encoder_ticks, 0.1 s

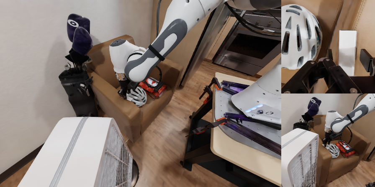R joints 13 54 7 -85 -8 138 22, 666 228 37, -1 0 -100, -5 100 0, 50. Camera 390 549 534, 31 -57 -76, -88 -47 0
2199,2660,2127,1079,1953,3623,2296,50

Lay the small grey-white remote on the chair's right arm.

2197,2696,2132,1116,1952,3620,2278,50
